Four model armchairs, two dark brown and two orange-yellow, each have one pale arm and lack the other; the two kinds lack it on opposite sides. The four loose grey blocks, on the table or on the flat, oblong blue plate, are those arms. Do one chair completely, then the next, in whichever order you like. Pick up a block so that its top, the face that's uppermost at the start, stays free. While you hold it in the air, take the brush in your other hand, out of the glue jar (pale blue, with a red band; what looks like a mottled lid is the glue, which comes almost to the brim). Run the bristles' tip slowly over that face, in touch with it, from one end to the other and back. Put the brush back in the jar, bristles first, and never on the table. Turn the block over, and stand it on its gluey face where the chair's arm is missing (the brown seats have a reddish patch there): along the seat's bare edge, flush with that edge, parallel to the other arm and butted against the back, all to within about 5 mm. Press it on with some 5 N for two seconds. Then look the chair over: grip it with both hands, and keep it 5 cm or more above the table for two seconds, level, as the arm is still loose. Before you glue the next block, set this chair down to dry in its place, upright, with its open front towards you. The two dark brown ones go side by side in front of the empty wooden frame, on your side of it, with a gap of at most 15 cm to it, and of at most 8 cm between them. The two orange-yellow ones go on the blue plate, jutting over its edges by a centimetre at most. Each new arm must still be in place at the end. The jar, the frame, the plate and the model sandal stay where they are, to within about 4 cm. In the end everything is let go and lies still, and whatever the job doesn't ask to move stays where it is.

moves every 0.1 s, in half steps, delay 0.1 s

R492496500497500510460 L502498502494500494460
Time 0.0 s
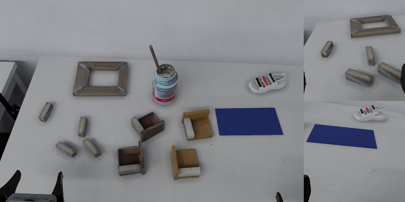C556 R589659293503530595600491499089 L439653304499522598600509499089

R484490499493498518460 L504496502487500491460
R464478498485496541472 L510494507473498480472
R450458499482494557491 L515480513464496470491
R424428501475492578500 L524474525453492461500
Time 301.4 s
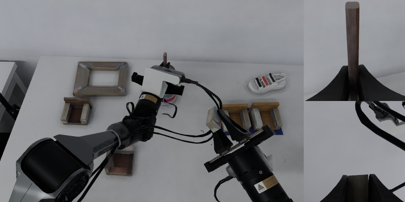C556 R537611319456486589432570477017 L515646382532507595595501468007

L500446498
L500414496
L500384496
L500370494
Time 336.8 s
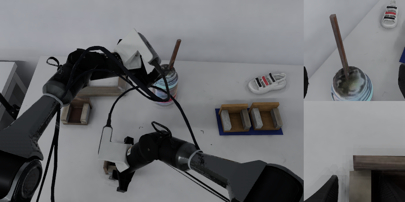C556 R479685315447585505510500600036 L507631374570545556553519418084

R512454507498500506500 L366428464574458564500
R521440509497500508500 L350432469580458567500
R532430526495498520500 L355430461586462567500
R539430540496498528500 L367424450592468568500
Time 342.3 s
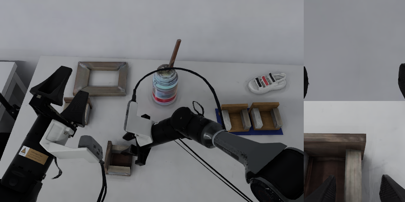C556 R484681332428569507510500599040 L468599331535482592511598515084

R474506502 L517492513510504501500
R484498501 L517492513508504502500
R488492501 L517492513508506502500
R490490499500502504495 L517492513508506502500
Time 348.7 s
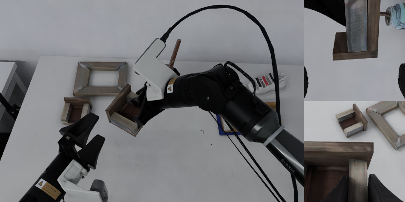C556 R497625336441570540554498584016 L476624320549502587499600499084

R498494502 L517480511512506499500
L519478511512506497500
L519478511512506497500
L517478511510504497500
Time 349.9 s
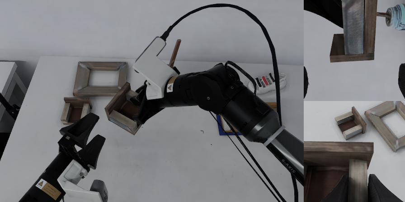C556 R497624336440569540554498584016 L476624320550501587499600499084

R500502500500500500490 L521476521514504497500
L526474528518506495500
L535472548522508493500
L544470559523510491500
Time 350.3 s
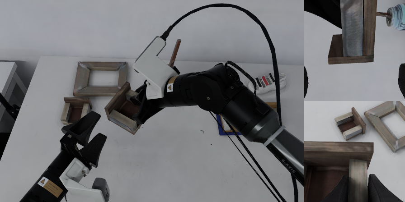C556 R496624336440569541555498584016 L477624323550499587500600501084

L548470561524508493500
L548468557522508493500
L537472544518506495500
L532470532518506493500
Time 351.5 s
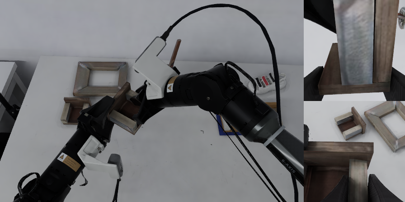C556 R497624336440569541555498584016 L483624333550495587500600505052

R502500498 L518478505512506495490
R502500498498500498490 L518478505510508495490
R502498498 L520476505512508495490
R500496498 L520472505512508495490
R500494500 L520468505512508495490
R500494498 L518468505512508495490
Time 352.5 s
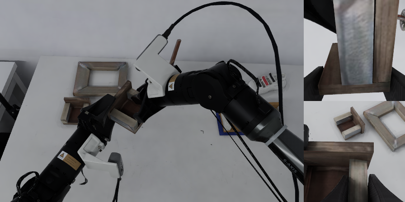C556 R497623336441570541555498583016 L483622333551495586501600505052

R498492498 L518468503512506495490
R498492498 L518468503512508495490
R498494498 L518468503512508495490
R498494498 L518468503510508495490
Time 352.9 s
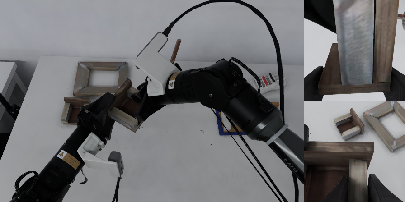C556 R497621336441570541555497583016 L484621333551495586501600505052

R498494498 L518468503510508495490
R496492498 L518468503512506495490
R496492498 L516468503512506495490
R496494498 L516468503512508495490
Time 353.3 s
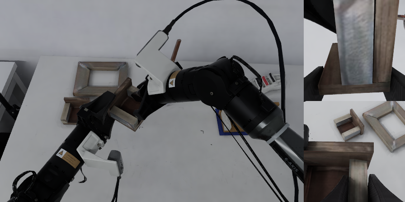C556 R497620336441570541555498583016 L484620333551495586501600505052

R498494498 L518468503512508495490
R498494500 L518468503512508495490
R498492498 L518466503512508495490
R498492498 L518466503512508495490
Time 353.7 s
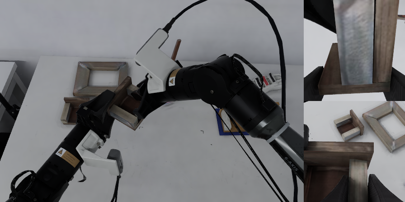C556 R497619336441570541556498583016 L484619333551495586501600505052

R496492498 L518466503512508495490
R496492498 L518468503512508493490
R496494496 L518468503512506493490
R496494496 L518470503512508495490
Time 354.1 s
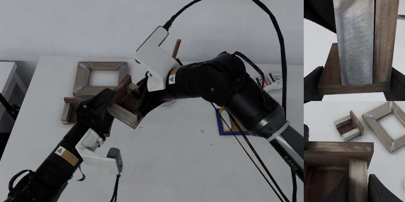C556 R497618336441570541556498583016 L484617334551495586501600505052

R498496498 L518470503512508495534
L518472503510508495534
R496500498 L518474503512506495528
R496500498 L518472503512506495508
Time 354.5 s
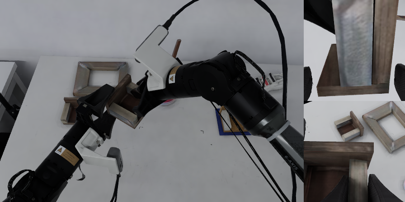C556 R497617336441570541555498583016 L484617334551496586501600504080

R496500498 L518472503514506495500
L516472503514506495500
L516472503514506495500
L518472501514508495500
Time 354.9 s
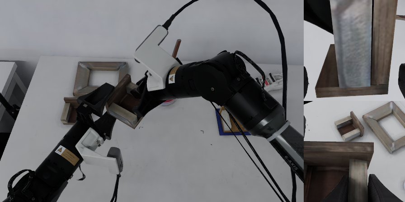C556 R497617336441570541555498583016 L484617334551496586501600504084

L518472501514508495500
L507476482512508495500
L494482462510510495500
L485492449506510496500
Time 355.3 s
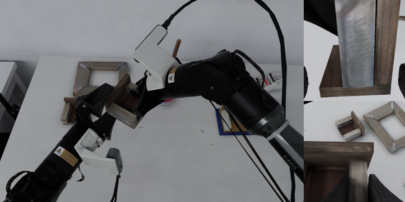C556 R497617336441570540555498583016 L483616332552495585502600505084

L481502445500510498500
L494502464502510498500
L507498484502510498500
L518496497504510500500
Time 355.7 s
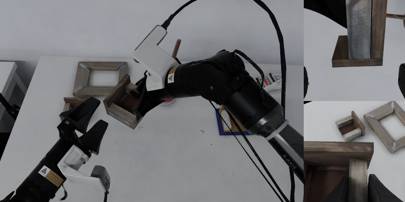C556 R497617336441570540555498584016 L478616324552495585502600504084

L518494501504508498500
L518496503504508498500
L518494505504508498500
L518494503504508498500
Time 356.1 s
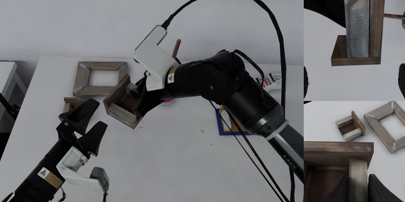C556 R497617336441570540555498584016 L478616324552496585502600504084

L518494503504508498500
L518494503506508498500
L520494503506508498500
L520492503506508498500
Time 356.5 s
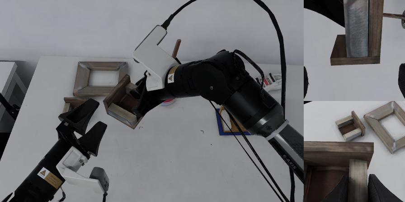C556 R497617336441570540555498584016 L477617324552496585502600504084

L520492503506508498500
L520494503504510498500
L520494503504510498500
L520494503504510496500
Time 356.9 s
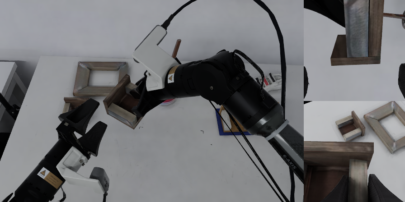C556 R497617336441570540555498584016 L478617324552496585502600504084

L518492503506508498500
L518492505506508498500
L518492505506508498500
L518492505506508498500
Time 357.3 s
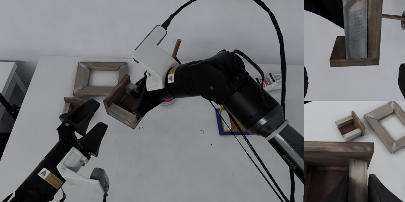C556 R497617336441570540555498584016 L478617323552496585502600503084

L518492505506508498500
L518492505506508498500
L518492505506508496500
L518492505506508496500
L516492503506508498500
L516494503504506498500
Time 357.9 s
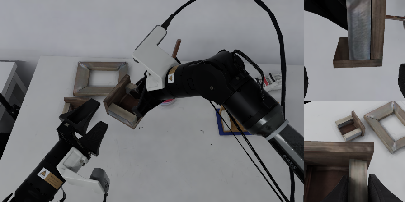C556 R497617336441570540555498584016 L478616323553495585502600505084

L516494503504506498500
L514496505504506498500
L514498505502506498500
L516498505502508498500
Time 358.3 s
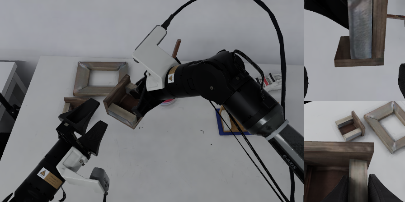C556 R497617336441570540555498584016 L478616323552494585502600505084

R497502508502502500490 L507494510498502492500
R493506518502506500490 L497492516493498488500
R488518539502518500490 L472492526483488477500
R487530555502528500490 L452488535472478466500
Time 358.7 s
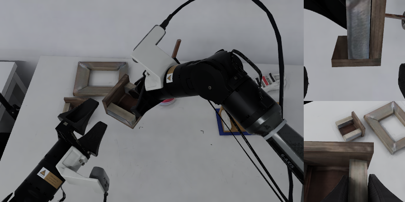C556 R495618337442570541556498583016 L476617325549498587506600499084

R483544575502540502490 L432486534465470454500
R481554589504548502490 L422482529463464446500
R480564591504552504490 L417486521462460438500
R479568589506554504490 L419488513462460436500
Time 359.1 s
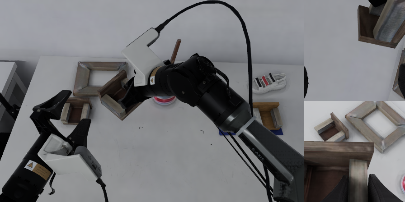C556 R491629349453571552573498568016 L461617329528509596534592482084

R483572581508556502490 L422492501464460432500
R485572575510556501490 L425492493466460430500
R492578563510556501490 L433494482470460430500
R499582554510558499490 L436494476472460430500
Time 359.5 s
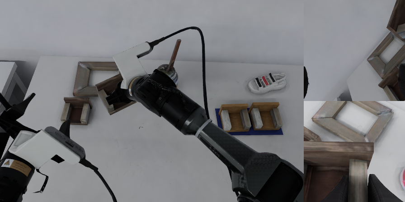C556 R486647359471572563590499543016 L448619326508525596572566477084

R507580542510556499490 L446496467476458429500
R512578533510556497490 L452496463476456429500
R518560525512550497490 L461496460480458435500
R519544519514544497490 L468494462482460443500
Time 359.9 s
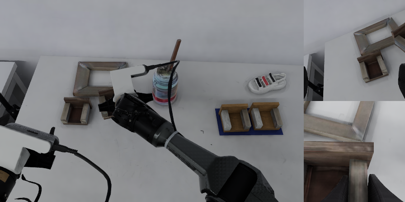C556 R483668363490573567599499516016 L440622316498541591596528490084

R523518515516532495490 L476492473489470457500
R523496515516524495490 L481490485494476470500
R525474514516514493490 L486488503499486486500
R525460516516510493490 L487486513502492496500
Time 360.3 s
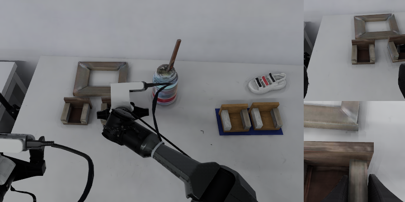C556 R483677362497573568600501504016 L439622309495548588600505503084

R527454516513508491490 L487484519504496502500
R527454516513506491490 L487484521506496506500
R527454516513506491490 L489484523506498506500
R529456516513506489490 L489484523506498508500
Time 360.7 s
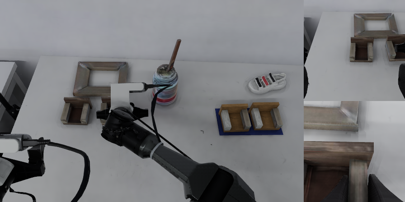C556 R483677363497573569600501503016 L439622309495548587600503504084

R529456516513506489490 L487484523504498508500
R529456516513506489490 L487484523504498508500
R529456514513506489490 L487484523506496508500
R529456514513506489490 L487486523504496508500
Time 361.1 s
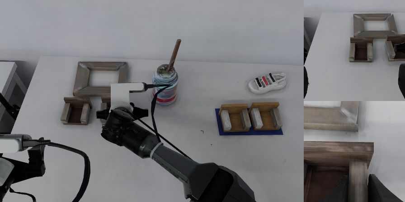C556 R483677363498573569600501503016 L439622309495548587600503503084

R523458515511504491490 L487486523504496508500
R521460513512504493490 L485484523506498508500
R519460513512504493490 L487484523506498508500
R519462513512504493490 L489484523506498508500
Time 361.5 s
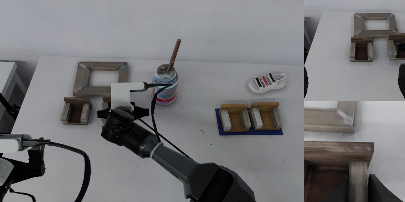C556 R483676363499572569600500502016 L439622309495549587600503504084

R519462513512502493490 L489484523506498508500
R521462513512502493490 L489484523506498508500
R521464513512502493490 L488486525504498508500
R519462513512502493490 L488486525504498508500
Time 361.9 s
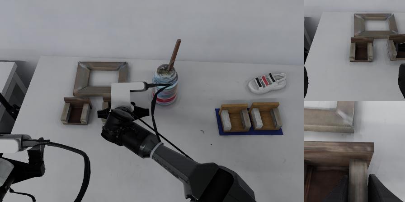C556 R484676363499572569600499502016 L439622309495548587600503504084

R517462513512504493490 L488486525506498508500
R517462513512504493490 L488486525506498508500
R519462513512504493490 L488486525504498508500
R519468513510502493490 L488486525504498508500
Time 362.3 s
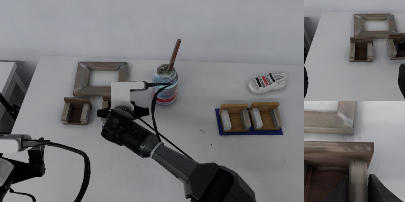C556 R483675363499572570600500502016 L439622309495548587600503504084

R521470513510502493490 L487486523506498508500
R521470513510502493490 L489486523506498508500
R519470513510502493490 L490486525504498508500
R519466513512502493490 L488486525504498508500
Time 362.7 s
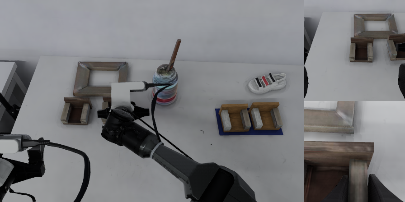C556 R484676363499572569600499502016 L439622309495548587600503504084

R519464513512504493490 L488486525504498508500
R519464513512504493490 L488486525504498508500
R517464513512502493490 L488486525504498508500
R517464513512502493490 L488486525504498508500
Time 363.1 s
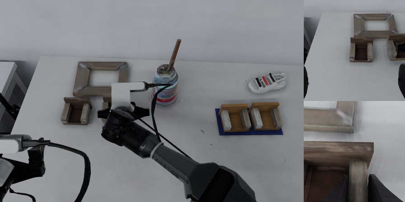C556 R484676363499572569600499502016 L439622309495548587600503504084

R519464513512504493490 L488486525504498508500
R517468515514502495490 L488486525504498506500
R515474517516500497490 L490486525504498506500
R513486515518498497490 L490486525504498508500
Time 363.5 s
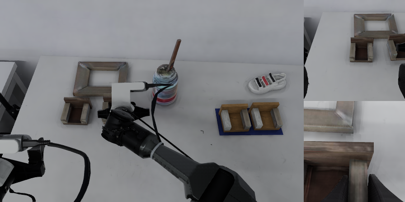C556 R484676363499572570600499502016 L439622309495548587600503504084

R513496513518496499490 L488486525504498508500
R513500513516496497490 L488486525504498508500
R511498513514498497490 L488486525504498508500
R513488513512500495490 L488486525504498508500
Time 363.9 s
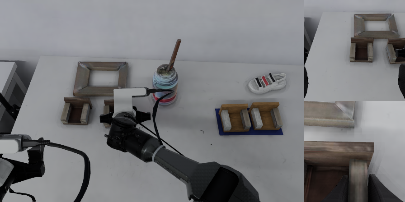C556 R484682363496570572600501504016 L439622309495548587600504504084

R515482513512502493490 L488486525504498506500
R517480511510502493490 L488486525504498506500
R517480511509500491490 L489488521504498506500
R517480511509500491521 L491488521504498506500
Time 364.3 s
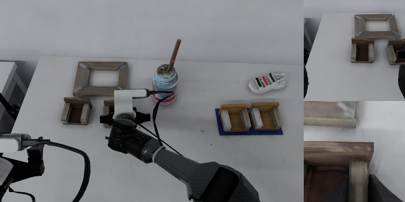C556 R484682363495569572600502504016 L438621309494548588600504504084

R517478511509500491521 L491490521504498504500
R517478511509502491515 L491488521504498504500
R519478511509502491500 L491490521504498504500
R519478511509502491500 L491490521504498504500
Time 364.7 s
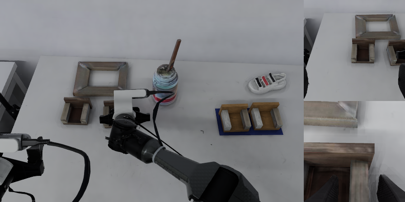C556 R483682363495569572600503505035 L438621309494548588600505504084

R519478509509502491500 L491490521504498504500
R519480509507502492500 L491490521504498504500
R519480509507502492500 L491490521504498504500
R519480509507502490500 L493492516
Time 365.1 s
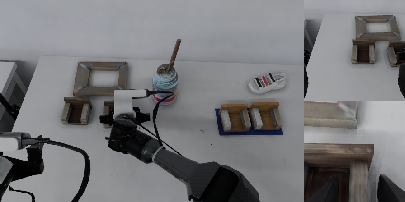C556 R483682363495568573600503504035 L438621310494547588600505504084

R520470507507502490500 L495494510
R522460503507504490500 L496496504
R526442498507504490500
R530424494507504492500
